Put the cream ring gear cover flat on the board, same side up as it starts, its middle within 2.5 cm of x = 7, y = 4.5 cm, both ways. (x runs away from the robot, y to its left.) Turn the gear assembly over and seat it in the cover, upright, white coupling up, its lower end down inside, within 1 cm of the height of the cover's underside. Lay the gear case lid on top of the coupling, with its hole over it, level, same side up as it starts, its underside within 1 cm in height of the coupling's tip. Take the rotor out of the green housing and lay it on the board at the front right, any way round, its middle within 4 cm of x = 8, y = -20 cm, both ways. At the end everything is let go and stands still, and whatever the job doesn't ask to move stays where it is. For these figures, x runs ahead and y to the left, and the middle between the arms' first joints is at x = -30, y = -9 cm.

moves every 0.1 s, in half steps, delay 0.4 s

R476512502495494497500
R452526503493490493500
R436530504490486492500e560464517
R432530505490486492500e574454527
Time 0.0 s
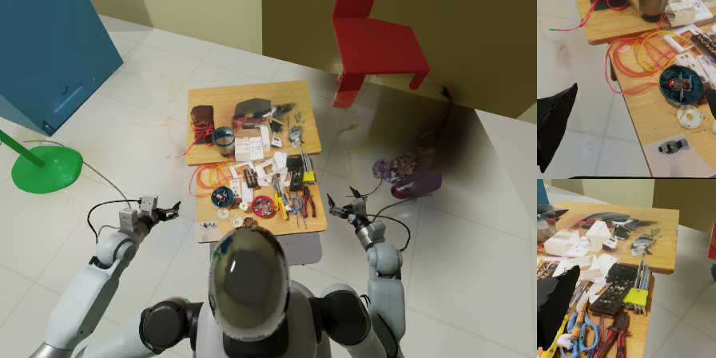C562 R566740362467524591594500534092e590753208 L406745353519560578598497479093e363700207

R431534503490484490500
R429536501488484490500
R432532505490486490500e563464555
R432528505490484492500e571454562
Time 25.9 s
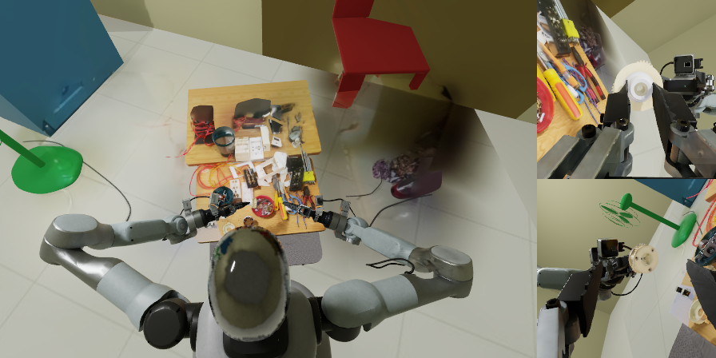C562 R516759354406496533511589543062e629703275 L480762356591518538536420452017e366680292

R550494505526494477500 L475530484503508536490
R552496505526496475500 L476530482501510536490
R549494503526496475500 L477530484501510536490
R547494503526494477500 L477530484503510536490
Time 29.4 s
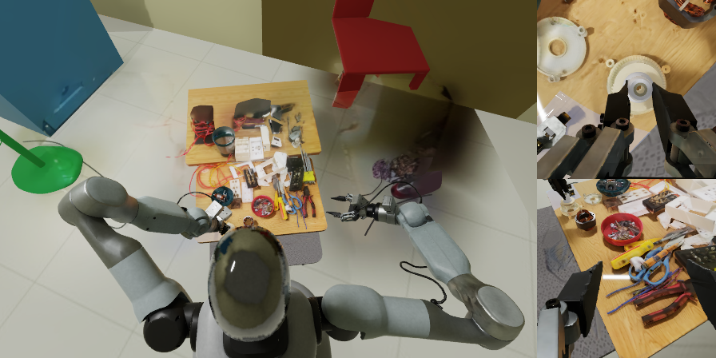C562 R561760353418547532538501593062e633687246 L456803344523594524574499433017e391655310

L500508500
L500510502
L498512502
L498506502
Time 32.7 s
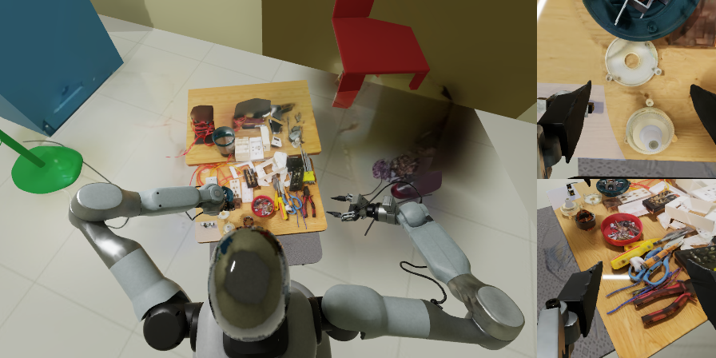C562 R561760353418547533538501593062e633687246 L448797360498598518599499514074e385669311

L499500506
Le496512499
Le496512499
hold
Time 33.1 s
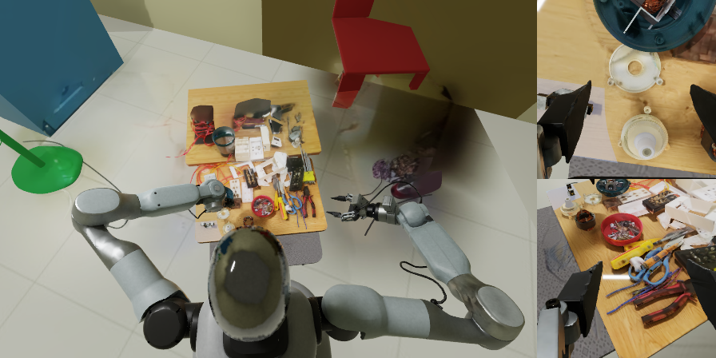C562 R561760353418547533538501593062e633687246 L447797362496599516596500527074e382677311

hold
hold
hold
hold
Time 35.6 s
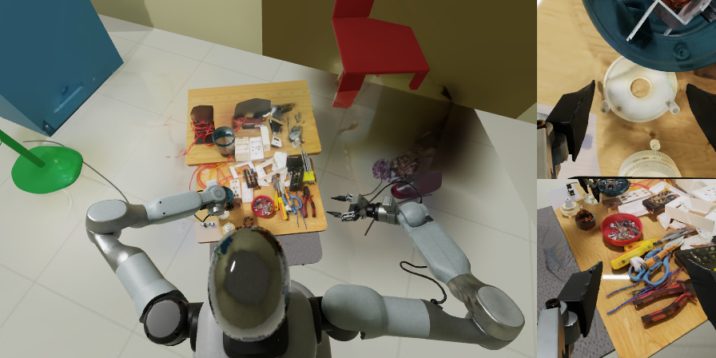C562 R561760353418547533538501593062e633687246 L446813364495599516596500528068e379697310

L500500500500498502495
L500500500500498502495
L504500499500500500492
L502500500500500500492
L500500500500500500492
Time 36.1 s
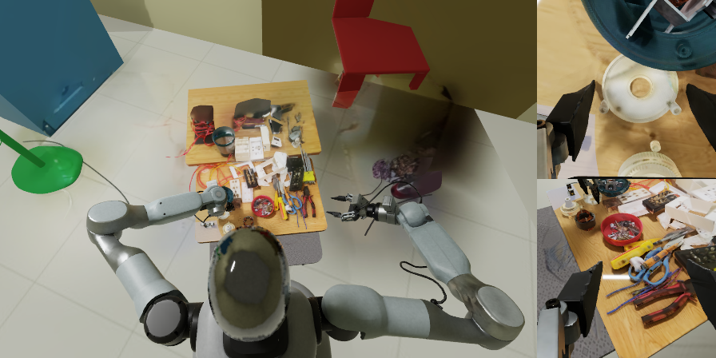C562 R561760353418547533538501593062e633687246 L446813364495599516596500529068e379699310

L500500500500500500492
L500500498500500500492
L498500498500500500492
L498502498500500500492
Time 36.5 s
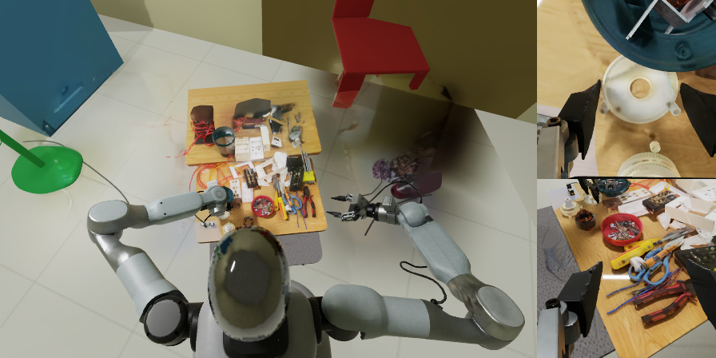C562 R561760353418547533538501593062e633687246 L446813364495599516596500529059e380699310

L498502498500500500495
L500500498500500500495
L499494492500500500506
L499486486
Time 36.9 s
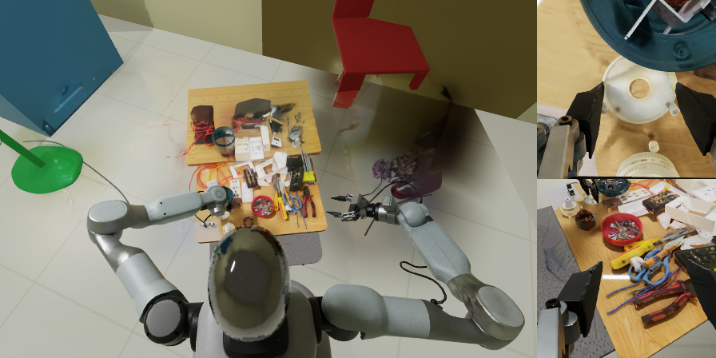C562 R561760353418547533538501593062e633687246 L446813364495599516596500529053e379699310

L503466481500506500500
L506452479500512500500
L508444486502524498500
L509444494502532498500e477486474
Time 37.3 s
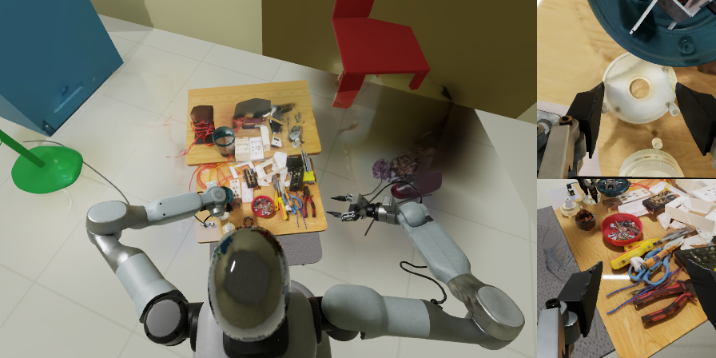C562 R561760353418547533538501593062e633687246 L445813362495599516596501529053e379698309

L513458492502534500500e482494479
L521474482502534498500
L525488469500534498500
L524496465500534500500
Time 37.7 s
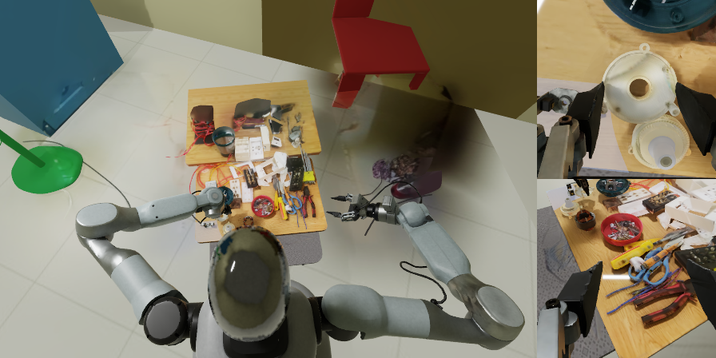C562 R561760353418547533538501593062e633687246 L445804358496599516599501516053e375694306

L518500476500520500500
L515498481500518500500
L517498481502522500500
L516498477502522498500
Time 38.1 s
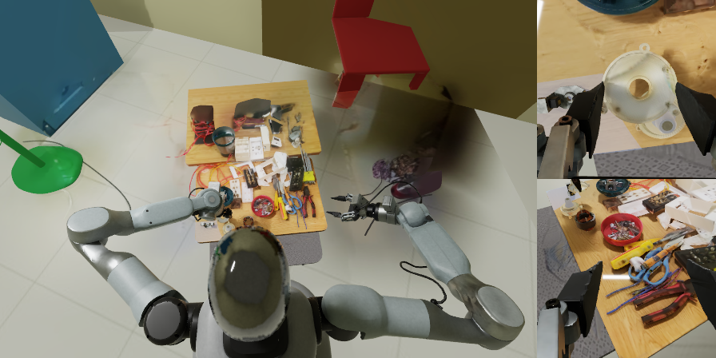C562 R561760353418547533538501593062e633687246 L449800354501599516600501491053e372693302

L510498486500512498500e503478504
L508498490500508500500e508472509
L509496494502512500500
L510498490500512500500
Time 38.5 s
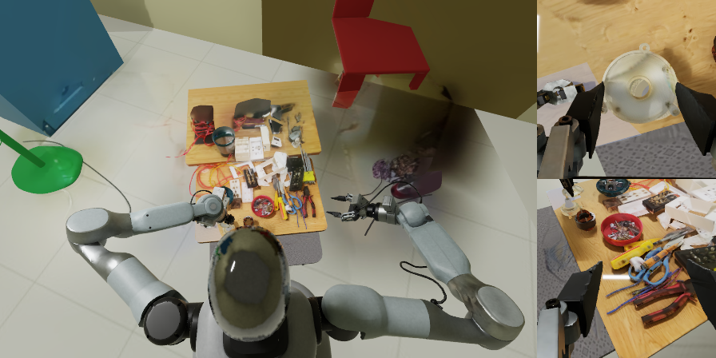C562 R561760353418547533538501593062e633687246 L452801349503599516597501476053e372692302

L508496490500510500500
L511496492502512500500e507476507
L510498490500510500500e510470508
L507496495500508500500
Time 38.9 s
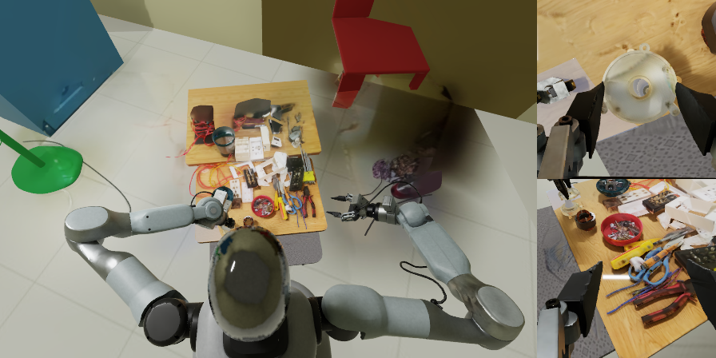C562 R561760353418547533538501593062e633687246 L453801346505599516595500468053e372689302

L506496499
L502496502
L501496504
L503496504e502490502
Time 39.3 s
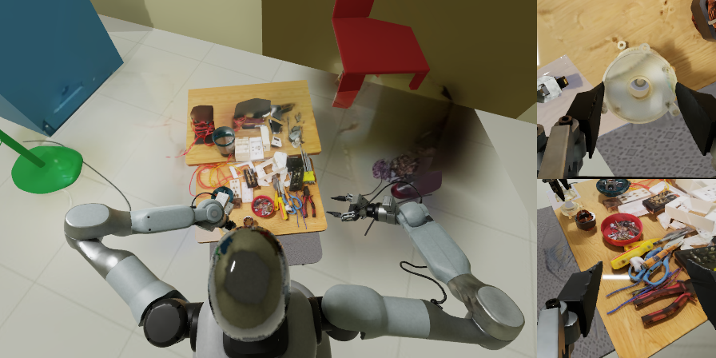C562 R561760353418547533538501593062e633687246 L455801343506599515592501462053e373686303

Le503490504
hold
hold
hold
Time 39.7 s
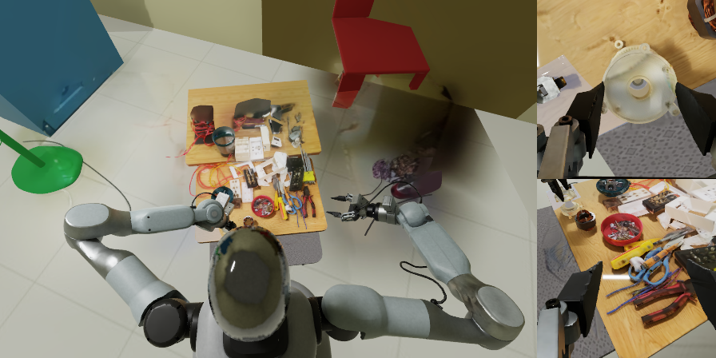C562 R561760353418547533538501593062e633687246 L455801343506599515592500461053e373686303

L500506500
L500510502
L498510502
L498510502e512480512
L498514502e515476514
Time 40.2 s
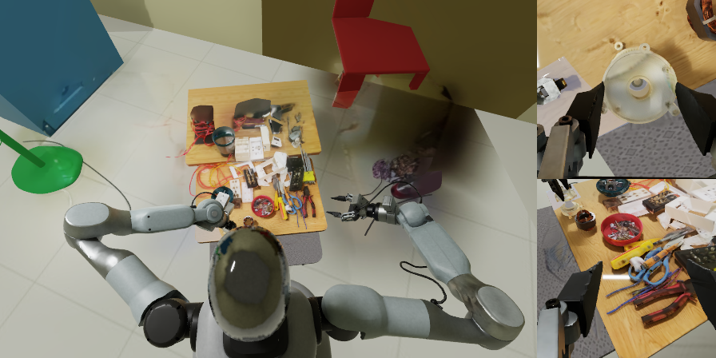C562 R561760353418547533538501593062e633687246 L455801344506599515592500461053e374685304

L495508505
L495502505
L496502503
L496502503
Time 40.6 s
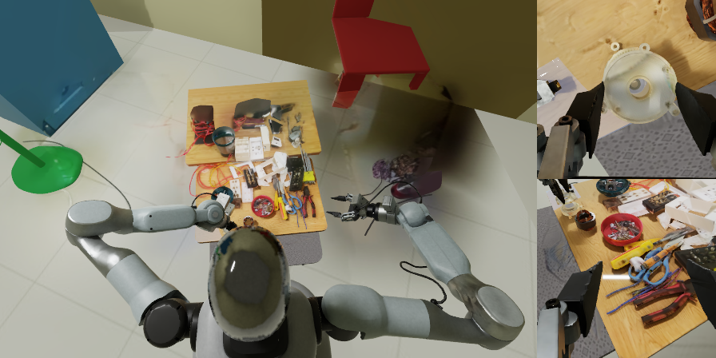C562 R561760353418547533538501593062e633687246 L456803343507599515592500460053e375684305

L496502503
L496502503
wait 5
L498500498500500500517
L500500498500500500517
L502498500500500500513
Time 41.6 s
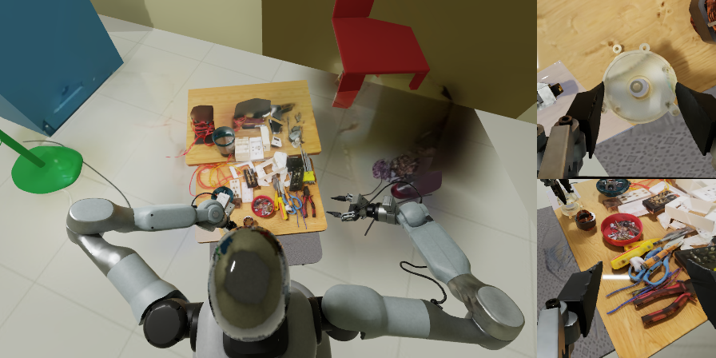C562 R561760353418547533538501593062e633687246 L455803344506599515592500460053e376683306

L504498501502500500505
L504498501
L504498497
hold
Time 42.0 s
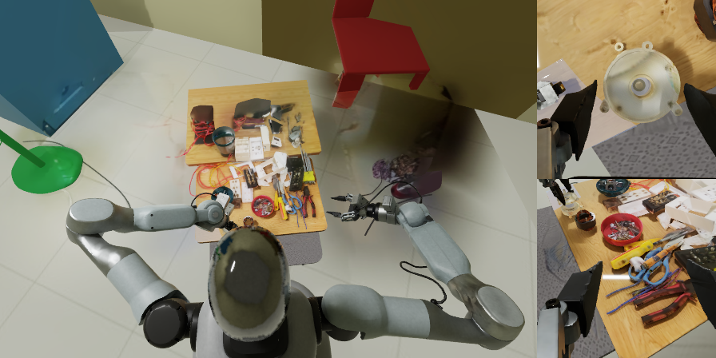C562 R561760353418547533538501593062e633687246 L455804344506599515592501461067e376683306

hold
hold
hold
hold
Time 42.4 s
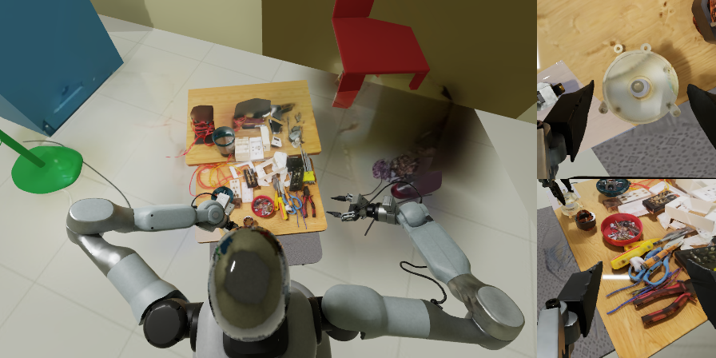C562 R561760353418547533538501593062e633687246 L455803344506599516592501461070e376682305

hold
L500474502500502498500
L498448502
L496444521502518498500
L491458530503532495500e494450481
L485476537503532495500e499454486
L479490539504534497500
L480498536502534498500
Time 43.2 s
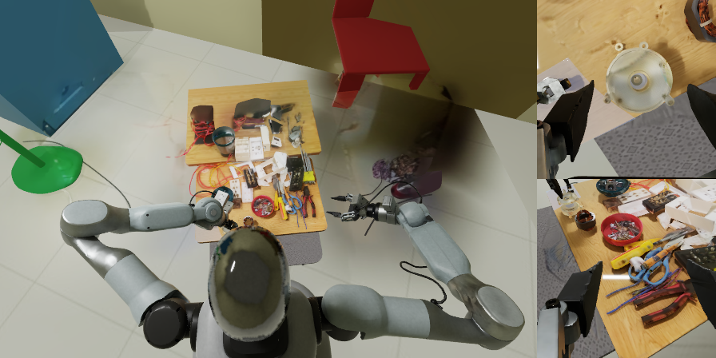C562 R561760353418547533538501593062e633687246 L455797344508599515590499457070e374679303

L476496537502532498500e521452504
L477494539504532497500
L477496539504532497500
L481498538501532496500e529464515
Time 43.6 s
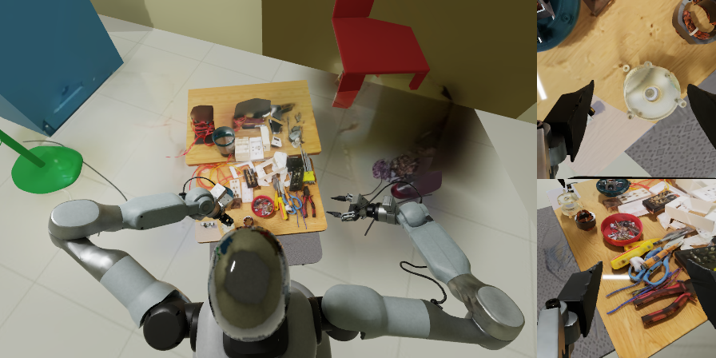C562 R561760353418547533538501593062e633687246 L454793351516598514576497435070e374672300

L481496540503532495500e541454523
L475494541504532499500
L477496539504532497500
L479496543504534497500
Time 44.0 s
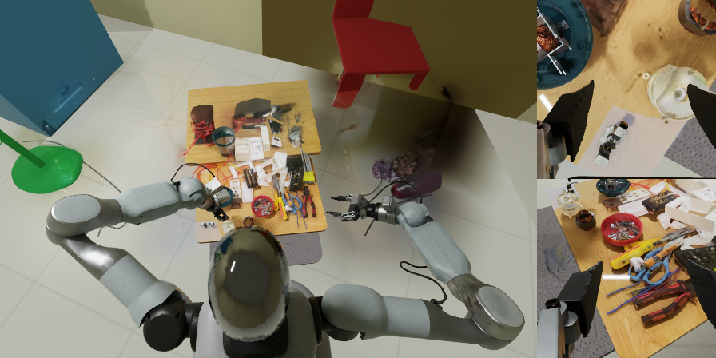C562 R561760353418547533538501593062e633687246 L451792357523597510556495417070e377666301

L477498539502532498500e529492523
L479498539504532497500e527498523
L477498541504532497500
L481500538501532496500
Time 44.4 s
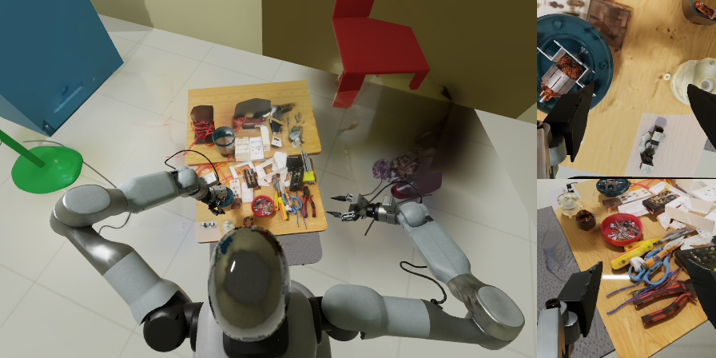C562 R561760353418547533538501593062e633687246 L449791363529596505532496405070e383660305

L479498541504532497500
L485498529504518499500
L489496527502516498500
L490498520502522498500
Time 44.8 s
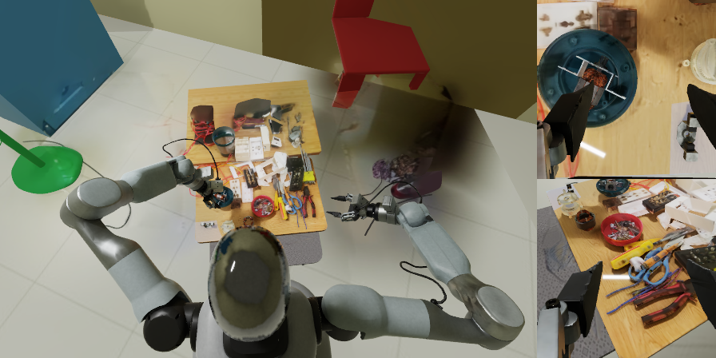C562 R561760353418547533538501593062e633687246 L446791370533594498506496400070e388661310

L487498527504518499500
L493498518502510500500
L495500515500508500500
L494498513500512498500
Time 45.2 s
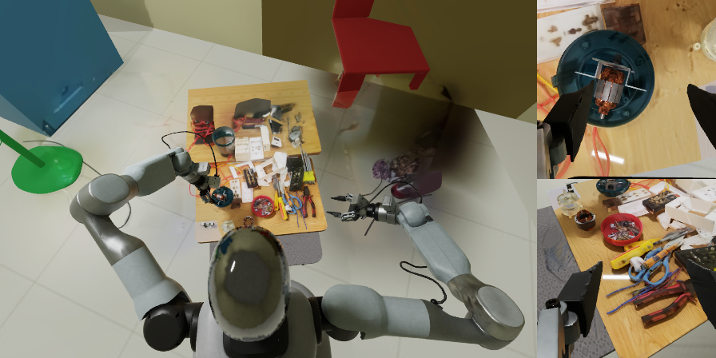C562 R561760353418547533538501593062e633687246 L443790375534594493486498401070e391664314

L493498518502514498500
L493498518502512500500
L495498517502512500500
L496498513502508500500
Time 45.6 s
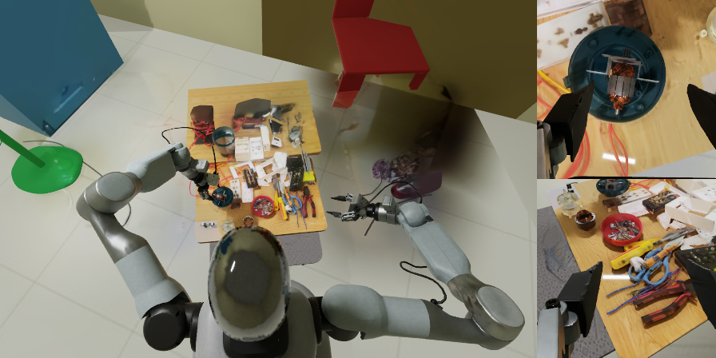C562 R561760353418547533538501593062e633687246 L442790377535593490477499403070e393666316

L496500509
hold
hold
hold
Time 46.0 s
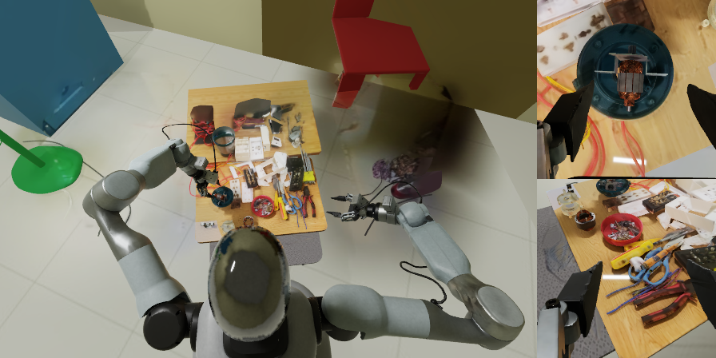C562 R561760353418547533538501593062e633687246 L441790380535593489470500405070e395668318

L498522502500502500495
L499542504500504500495
L496546503498502500492
L497536505500500500492
L497520505502500500492
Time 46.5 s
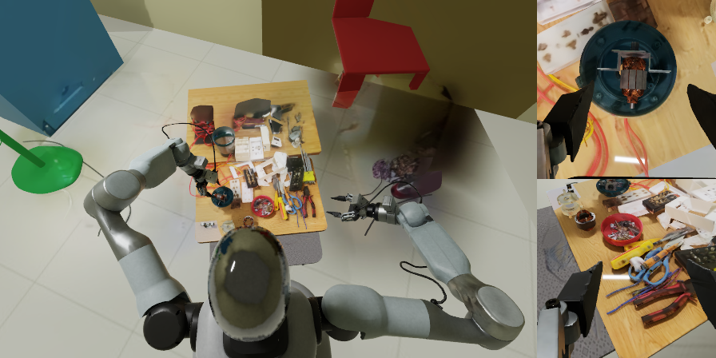C562 R561760353418547533538501593062e633687246 L441791380535593489469500405069e395669319

L502516502500500500492
L504516501500500500492
L506518499500500500492
L504514499500500500492
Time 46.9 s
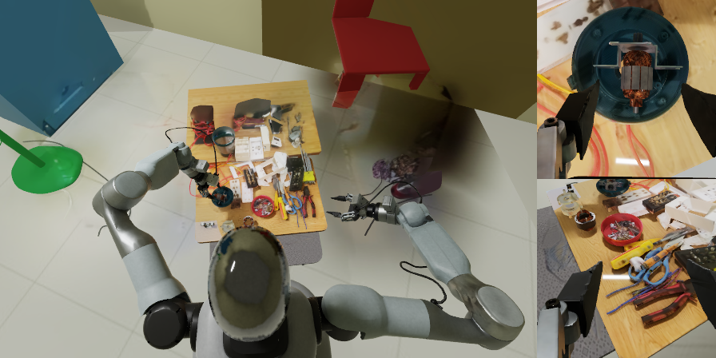C562 R561760353418547533538501593062e633687246 L441799381535593488467500405060e397674321

L502512500500500500494
L502512502
L502512502
L502510502
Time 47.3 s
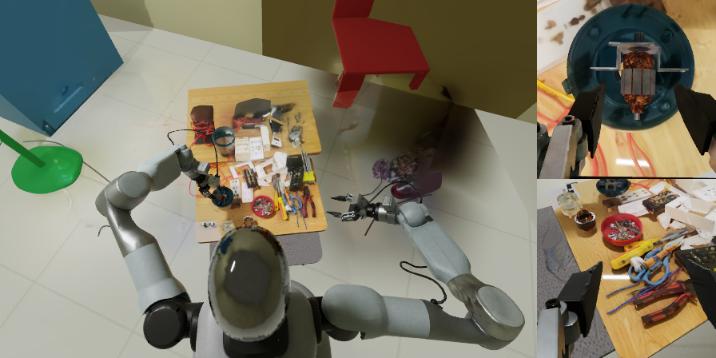C562 R561760353418547533538501593062e633687246 L442802380535593488467500406049e398676322

L502504502
hold
hold
hold
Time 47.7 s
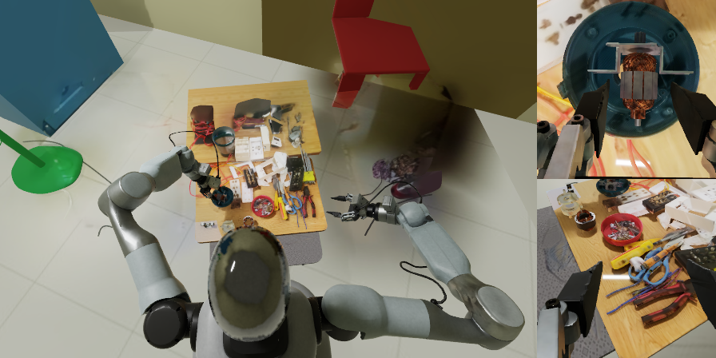C562 R561760353418547533538501593062e633687246 L442805380535593488467500406046e398677323

L500500500500500500460
L500500500500500500460
L500500500500500500465
L500500500500500500474
L500500500500500500474
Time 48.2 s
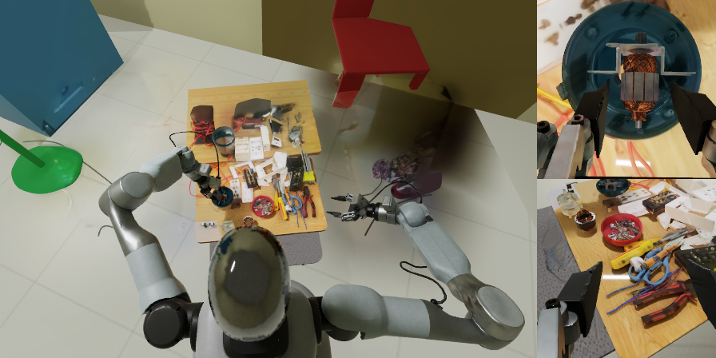C562 R561760353418547533538501593062e633687246 L442805380535593488467500406040e398678323

L500500500500500500474
L500474500
L500448500
L521430494502494498490
L543428482501488496490
L563458466499488492490
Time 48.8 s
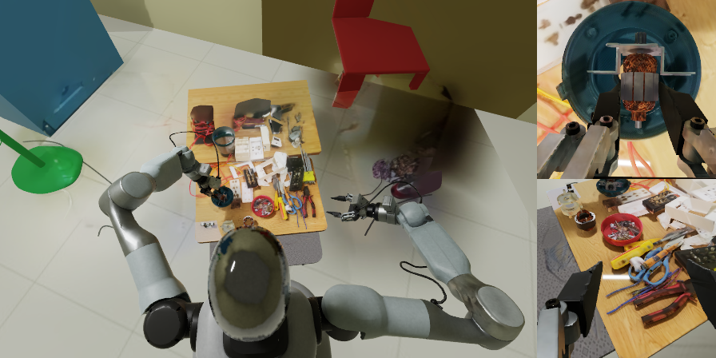C562 R561760353418547533538501593062e633687246 L443804380535593487467499406027e398677322

L568486463498486490490
L563502458499486492490
L564498464499486492490
L568496463498486490490
